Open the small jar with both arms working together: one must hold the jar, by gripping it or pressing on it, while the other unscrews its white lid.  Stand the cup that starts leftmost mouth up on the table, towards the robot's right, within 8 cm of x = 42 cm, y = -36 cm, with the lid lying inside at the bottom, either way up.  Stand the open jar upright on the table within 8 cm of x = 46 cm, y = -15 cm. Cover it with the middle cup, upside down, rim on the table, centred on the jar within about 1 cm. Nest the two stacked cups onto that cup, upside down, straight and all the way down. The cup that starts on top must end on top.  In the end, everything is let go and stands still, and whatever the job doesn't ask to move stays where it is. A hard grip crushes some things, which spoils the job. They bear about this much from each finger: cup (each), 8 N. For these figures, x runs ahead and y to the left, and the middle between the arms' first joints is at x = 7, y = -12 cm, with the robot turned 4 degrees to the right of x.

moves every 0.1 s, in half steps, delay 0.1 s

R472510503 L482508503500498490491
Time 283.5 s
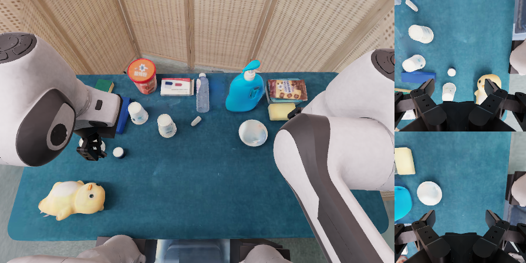C568 R560634295500600500498500400085e557550177 L439636301499600497494497400083e431549185

R444520507 L464514506501496480491
R416530510 L446522511501496470494
R422532508 L454522508501496472500
R418538508 L452528508501496470500
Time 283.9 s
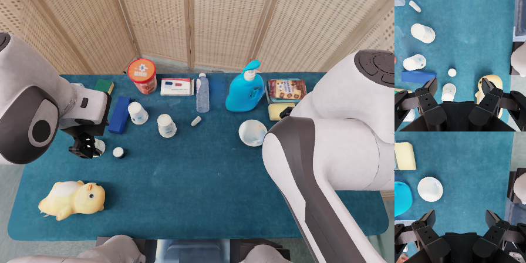C568 R551636296500600501500501400085e557549178 L432636302510599498496498400076e429549186

R416540508 L454532508501498470500
R408544511 L450534510502498466500
R424538508 L460530510501498472500
R420540508 L456530510501496472500
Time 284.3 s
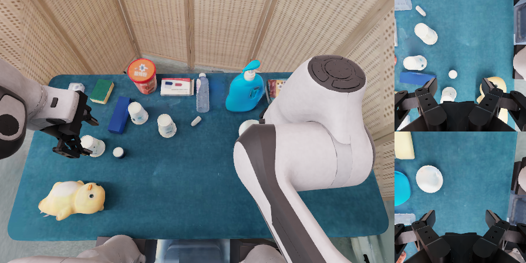C568 R540640297500600501500501400085e557548181 L425640303524597499498499400076e426548188

R416540510 L457528512501496470500
R406542511 L449528517502496468500
R422536508496502502500 L455522516503498474500
R418536510 L451522518501498474500
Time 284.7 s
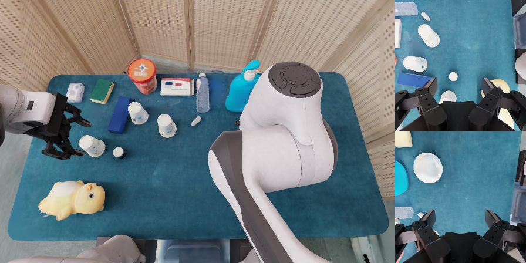C568 R529645298500600501500501400085e556546186 L418643304538593501500501400076e424547193

R415534514 L451522518501498470500
R405536517 L445524519500496466500
R419532514 L455522514499498472500
R415534514 L455522514499500472500
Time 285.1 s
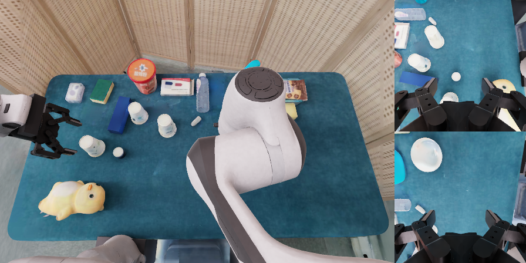C568 R519648299500600502501502400085e555545191 L411646305549587504504503400076e422545199

R411536514 L455520516499500470500
R401538515496502502500 L451520518498500466500
R414534512 L457518516497500472500
R412536512 L453522516497500472500
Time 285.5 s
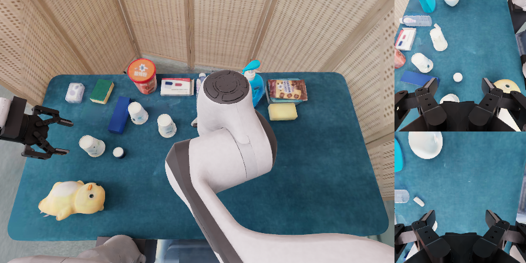C568 R508652301501600502501502400085e553543198 L404648306561579506506503400076e420544209

R411538514 L451522518497500470500
R403540517 L445524521498500468500
R417536514 L451524518499502474500
R415536514 L447528519499502474500
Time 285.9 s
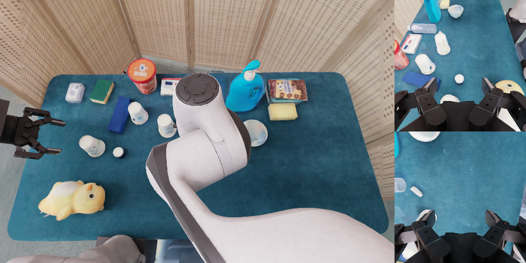C568 R496656302499600501501501400085e550543207 L398650307572569508509502400076e419544224

R415538516 L445528519499502472500
R407540519 L437530519498500468500
R421536516 L443530515499500476500
R417538516 L449530513499500480500
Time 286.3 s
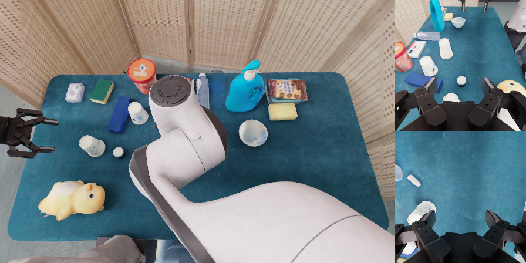C568 R485660303499600501501501400085e547543216 L391652309580559509510501401076e418547242

R413540518 L459524512499500482500
R403542519 L463518514499500480500
R417538516 L471512511499500484500
R415540514 L478512509499502488500
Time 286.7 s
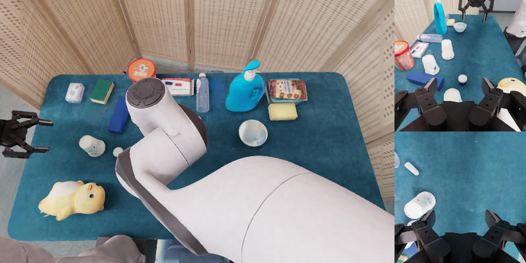C568 R474663304499600501501501400085e545544226 L386655310584553510512500401076e416552254

R411542516498500498500 L488508509502502492500
R401544517 L494504508502502494500
R415538514 L498502506
R411540514 L498500506
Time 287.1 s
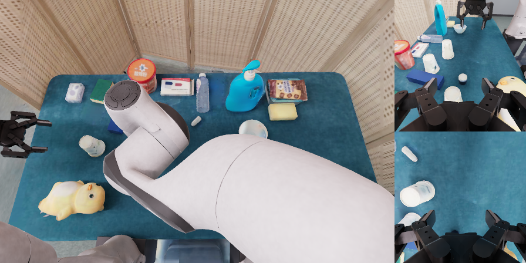C568 R462668305500600501502501400085e541548237 L385656311585551509511499401076e414555258

R411542516 L498502504
R403544519
R419538516
R417542516
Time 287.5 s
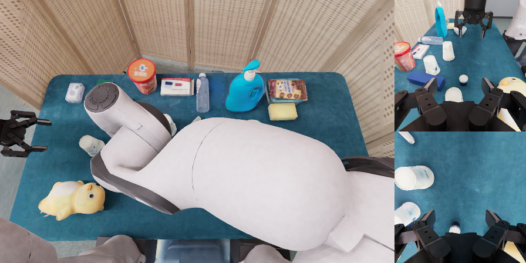C568 R451671306499600501502501400085e536552244 L384656311586550509511500401076e413556259

R415542518
R407544521
R423538518
R425548518
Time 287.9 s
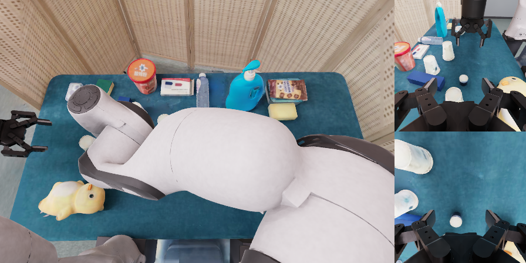C568 R438676308498600501502501400085e530559252 L384656311586550509510500401076e413556260

R425556518
R419562518498502496500
R433554515
R443568515
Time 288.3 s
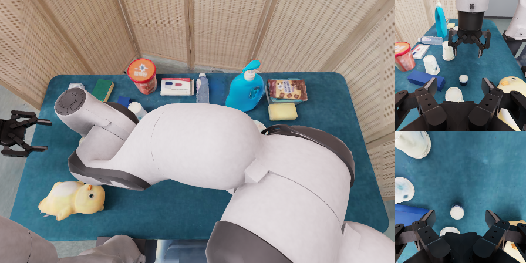C568 R428683309498600500502500400085e523566258 L384656311586550509511500401076e413556260

R457574516
R465576516
R469572514
R471560511
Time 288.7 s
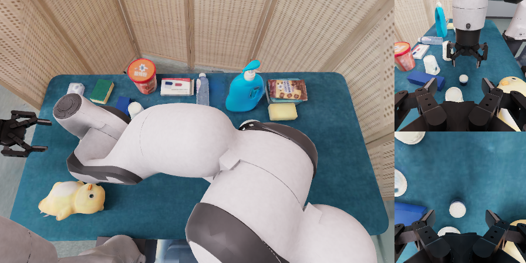C568 R425691310499600499502499400085e519572261 L384656311586550509511500401076e413556260

R475550511
R479542511
R485536511
R486532509
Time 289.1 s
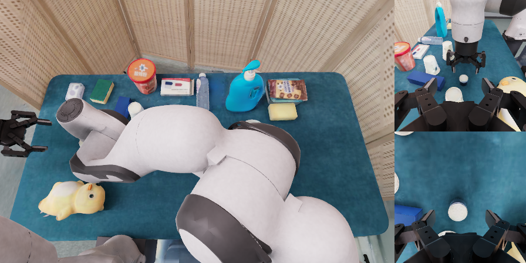C568 R424697310500600498502498400085e516576263 L384656311586550509511500401076e413556260

R488530509
R488530509
R488532507
R488526507
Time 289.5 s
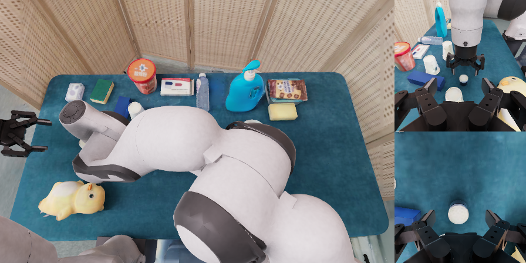C568 R424699310500600498502498400085e516578264 L384656311586550509510500401076e413556260

R488522507
R488516507
R488512509
R488510509
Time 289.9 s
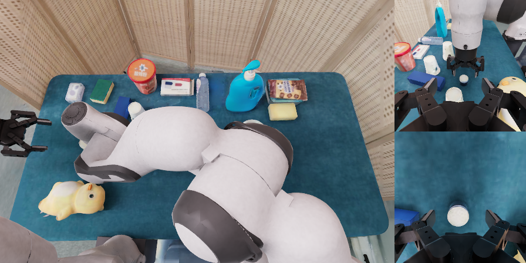C568 R423701310500600498502498400085e515579264 L384656311586550509511500401076e413556260

R488510507
R490512504
R492510502
R496506502
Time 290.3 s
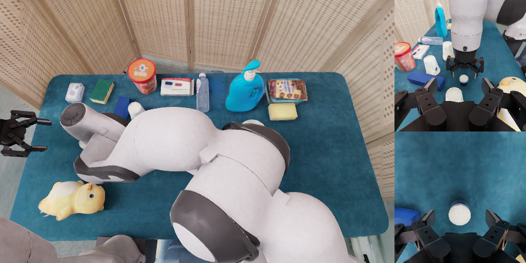C568 R422702311500600500501500400085e514579265 L384656311586550509511500401076e413556259

hold
hold
R502496502
R502496500
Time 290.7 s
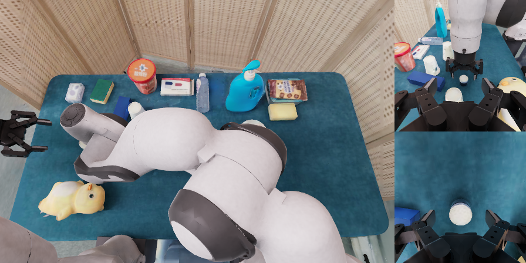C568 R422702311500600500501500400085e514580265 L384656311586550509511500401076e413556259

R502498498
R502498498
R504498498
R504498498
R504498498
R504498498
R504498498
R504498498
R504498498
R504498498
R502498498
R504498498
R504498498
R500496498500498498500
R498496498
R498496498500498498460
R498496498500498498460
R498496498500498498460
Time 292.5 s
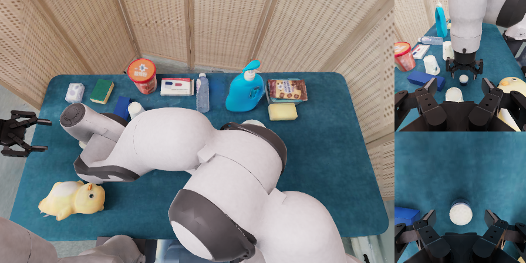C568 R422702311500600500501500400073e514580265 L384656311586550509511500401076e413556259

R498496498500498498460
R498496498500498498466
R500496500500498498475
R500498502500498500485
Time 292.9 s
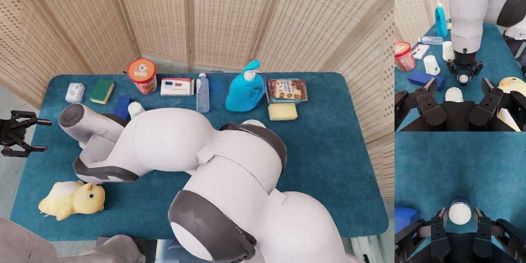C568 R422702311500600500502500400037e514580265 L384656311586550509511500401076e413556259

R500498502500498500493
R498500502500498500493
R498500502500498500493
hold
hold
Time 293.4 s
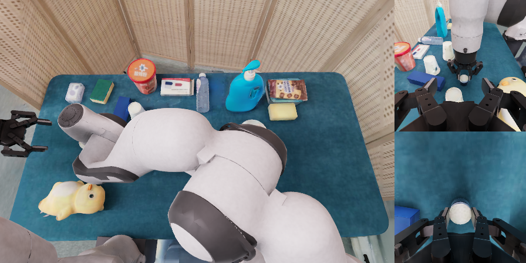C568 R422702311501600500502500400037e514580264 L384656311586550509511500401076e413556259

hold
hold
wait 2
R502472500 L528504499
R506442500498500504490 L558508499
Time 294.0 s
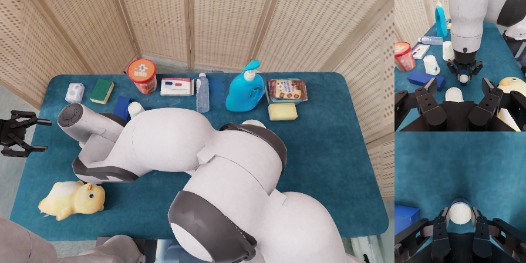C568 R422701311501600500503500400037e514579264 L385656311586550509511500401076e414555259

R508414500 L584510498
R510420498 L574506498
R538428492496500506490 L580502496
R564440489496500508490 L582502496
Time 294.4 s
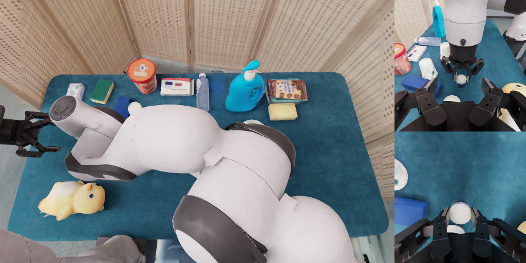C568 R421690313499600502504502400037e517575262 L395658311586550508510499400076e417552254

R585448486494498510490 L592504497
R575462486494500508490 L574502498
R583474486496500510490 L576500500
R589484482497500512490 L578502500
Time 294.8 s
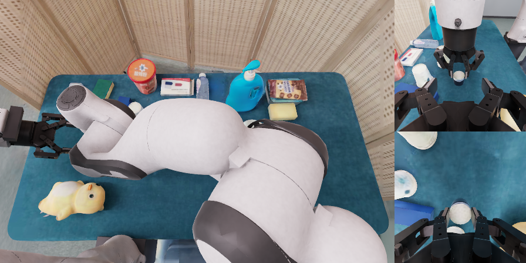C568 R432684314497600500505500400037e525567260 L408660311586551507509499400076e420548247

R599492481497500512490 L588504502
R585494482498500510490 L574500504
R589492484498500510490 L578500506
R591490483499500512490 L581500510504494498500
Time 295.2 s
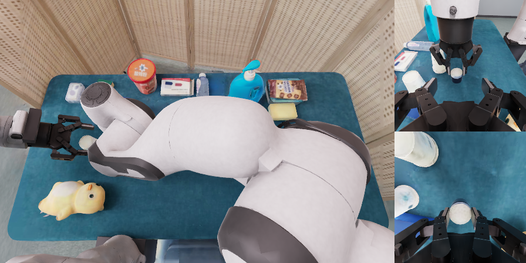C568 R442683314494600499507499400037e531561257 L418662310586551506508498400076e421546241

R601490483499500512490 L589502512504494498500
R585492486500502510490 L573500510502494498500
R589492486500502510490 L575500510502494498500
R591490485501502512490 L579500510502494498500
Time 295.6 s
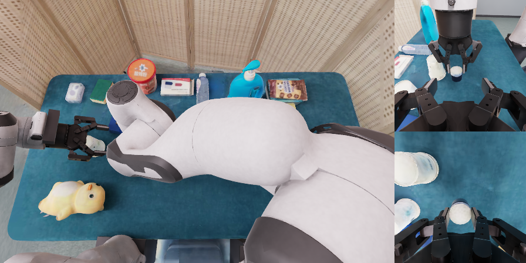C568 R454683314491600498508499400037e538557253 L430663310586551506508499400076e422545236

R601490485501502512490 L589502512502494498500
R588492488502502510490 L573500510502494498500
R592492489504502510490 L575502510502494498500
R594492489502502510490 L577502510502494496500
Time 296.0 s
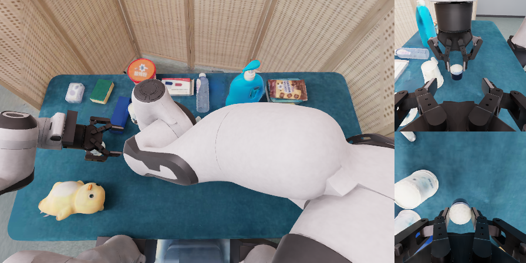C568 R466682314487599497509498400037e543552249 L442665310585552506508499400076e423544233

R602492489502502510490 L587504510502494496500
R588494492504504508490 L571502511502494498500
R592494493504504508490 L573504510
R594494491504502508490 L577502510502494498500
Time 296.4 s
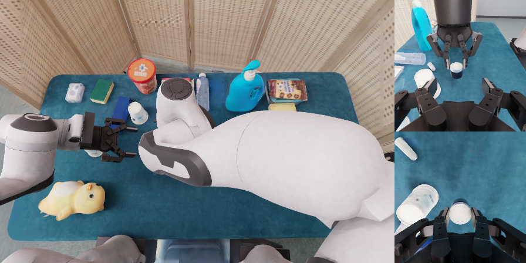C568 R477680314483598496510498401037e546549243 L453666309586551506508499400076e425543231

R604494493504502510490 L587504512502494498500
R588496494504504506490 L571502511
R594496495506504506490 L573506510
R596496493504504506490 L575508512
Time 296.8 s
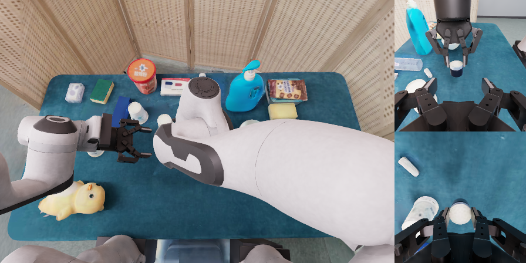C568 R489680314479598495512498401037e549547238 L465667309586551507508499400076e426543230

R606496493504502508490 L585510514
R592498493504504506490 L569510511
R584498492 L571518513
R572498490 L573528514
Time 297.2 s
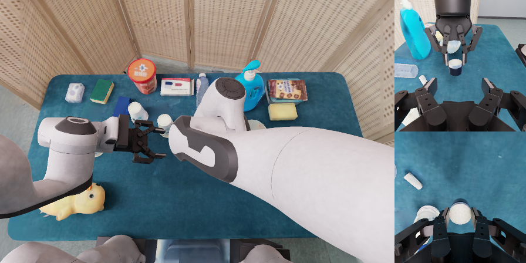C568 R501679315475597496513500401037e550545233 L478669309586551508510499400076e429543232

R568498489500504502490 L581536518
R556498489 L565536517
R544498490 L563548519
R530500491 L563556525
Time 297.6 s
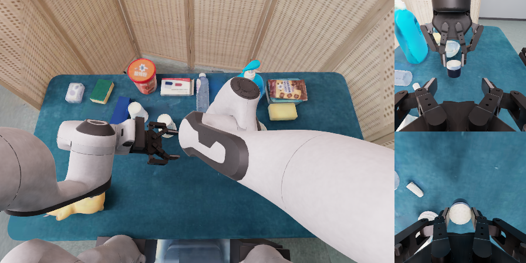C568 R506678315475597496514499401037e550545231 L487671308586550508510498401076e433544235

R521502489500506502490 L570564531
R519502489500506502490 L560558531
R519502489500506502490 L558556531
R520502491 L552550534
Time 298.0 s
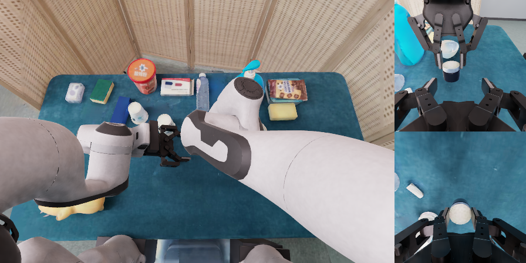C568 R507679314474596496512499401037e550544230 L496678309586550508510498401076e439545241

R516500495 L548544534
R510500500 L544540532
L534534530
L529530529
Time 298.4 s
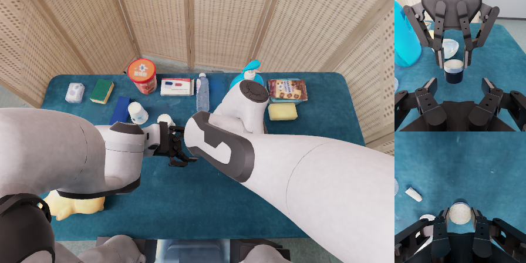C568 R509678313474597496511499401037e550544229 L501681310586551507510498401076e443547245

R496502502 L525528529
R496502502 L525526527
R496502502 L527526527
R496502502 L527528527
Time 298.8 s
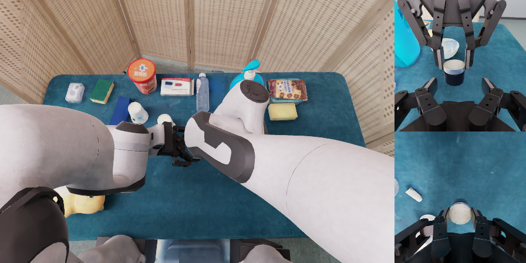C568 R509678313474597497511499401037e550544228 L504683310586551508510498401076e445548247

R496502502 L527528527
R496502502 L523526525
R496502502 L519524525
R496502502 L515520523
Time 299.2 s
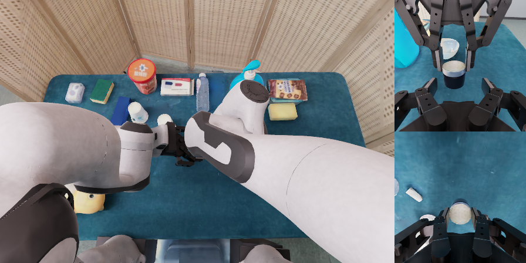C568 R509678313474597497511500401037e550544228 L506684311586551507510498400076e446549249

R496502502 L513518523
R496502502 L511516523
R496502500 L511516523
R496502500 L509516520
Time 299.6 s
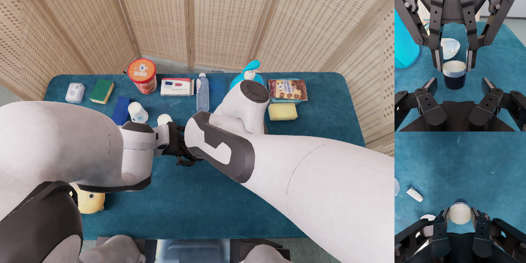C568 R509678313474597497511500401037e550544228 L506684312586550508510499401076e448549250

R496502500 L507512514
R498502500 L502508508
R498502502 L498502504
L496496502
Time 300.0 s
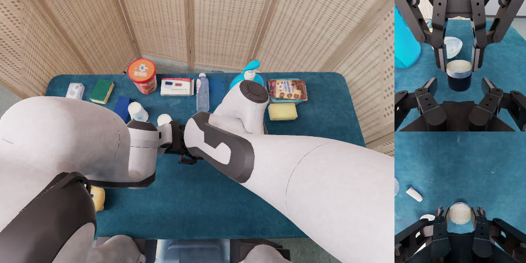C568 R509679313474597497511500401037e550544229 L507687314586551509510500401076e449551252

L496492500
L498492498
L500492496
L502492496
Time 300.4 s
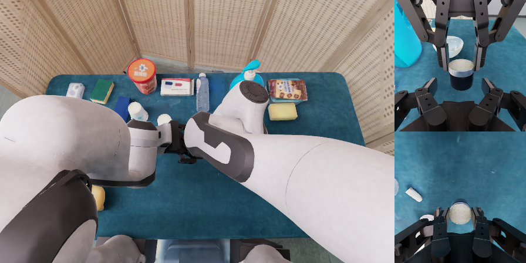C568 R508679314474596497511500401037e550544229 L507687314586551509511500401076e449551252

L502492496
L500492496
L500492496
L500492496
L500494496
L498496494
L498498494
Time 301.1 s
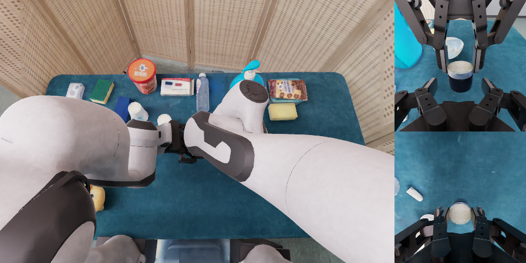C568 R508679314474596497511500401037e550544229 L507686314586550509511500401076e449551252

L498500494
hold
hold
hold
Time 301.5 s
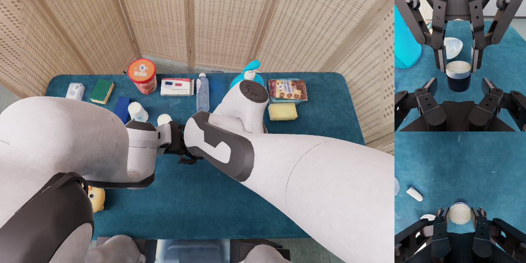C568 R508679314474596497511500401037e550544229 L507686313586550509511500401076e449550252

hold
hold
L500500502500500500460
L500500502500500500460
L500500502500500500460
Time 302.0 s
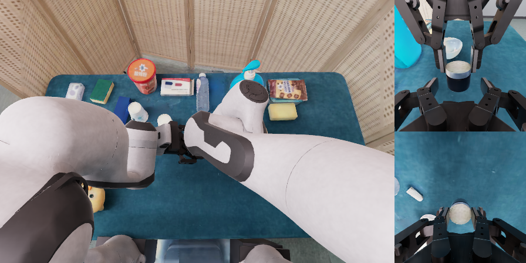C568 R508679314474596497511500401037e550544229 L507686313586550509511500401059e449550252

L500500502500500500466
L500500502500500500475
L500500502500500500484
L502500500500500500492
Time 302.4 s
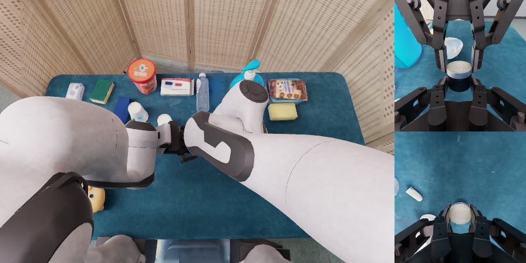C568 R508679314474596497511500401037e550544229 L507686314586550509511500401037e449550252

L502500500500502500493
L502500500500502500493
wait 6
R502500498514454499490
R502500498526410501490
R502500498532380502490
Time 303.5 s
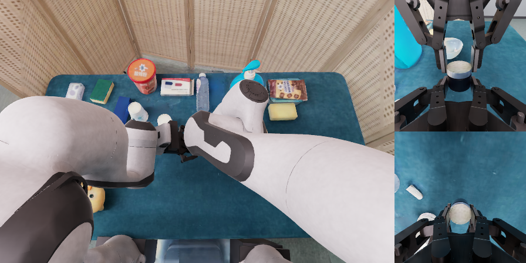C568 R508678314474596497535507407037e550544229 L507686314586550509510500401037e449550252

R502500498528402503490
R502502498530394503490
R500502498532384502490
R500502498526406501490
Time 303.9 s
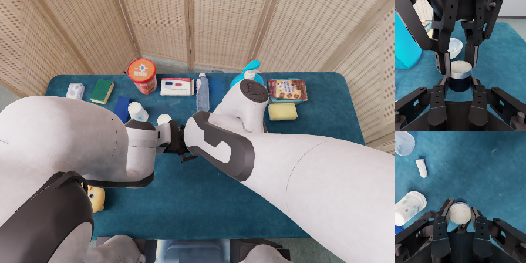C568 R508678314474596497578519441037e550544229 L507686314586550509510500401037e449550252

R500502498528396503490
R500502498532384502490
R500502498526406503490
R502502498530394503490
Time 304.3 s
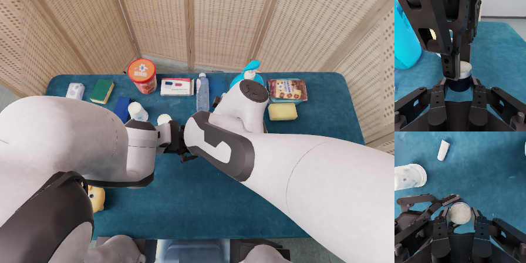C568 R508678314474596497596526490037e550544229 L507686314586550509510500400037e449550252

R502502498532384502490
R502502498526406503490
R502502498528396503490
R502502498532384502490
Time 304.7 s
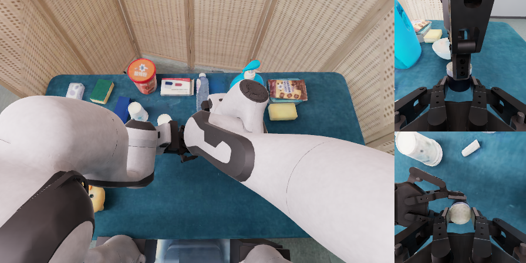C568 R508678314474596497590526536037e550544229 L507686313586550509510500400037e449551252

R502502498526406503490
R502502498528396503490 L502496500
R502502498532384502490 L502496500
R502502498526406503490 L502496500
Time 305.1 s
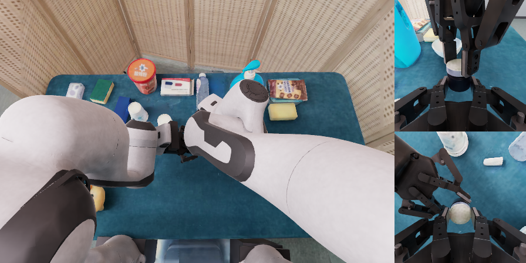C568 R508678314474596497550516585037e550544229 L507687313586550508510500400037e449551252

R502502498528396503490 L502496500
R504494500520426501490 L502496500
R506488500514452501490 L502496500
R510474500508476500490 L502496500
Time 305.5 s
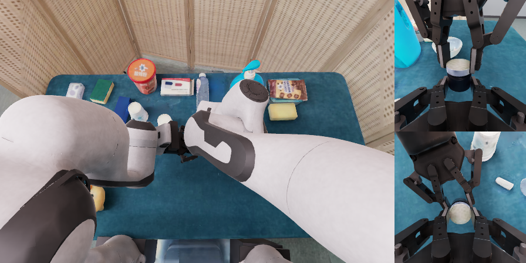C568 R509678314474596497518508598037e550544228 L507687314586550508510500400037e449551252

R512462499504488500490
R514444501502494500490
R516430501 L494502498
R520412497502496504490 L492512498
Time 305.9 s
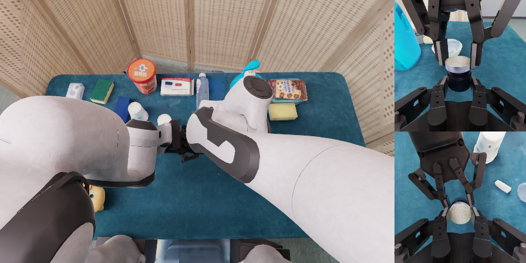C568 R510672315473596497515508599037e550543223 L508686313586550508509500400037e449551252

R524402491504496510490 L492520500
R525396487505494516490 L492526502
R517416485503496514490 L494526506
R513414479503496520490 L494544508
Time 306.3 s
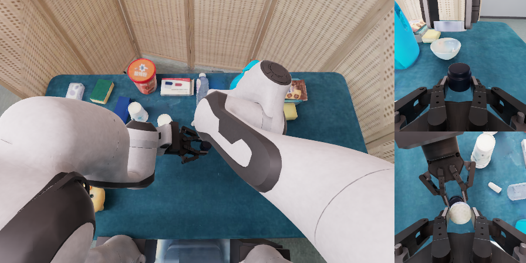C568 R514659315468595498513507599037e551542214 L508687312586550507509499400037e450551253

R507412476503494524490 L494560510
R505404472505494530490 L495574512
R503420476505494524490 L495568516
R499416472505494526490 L497570520
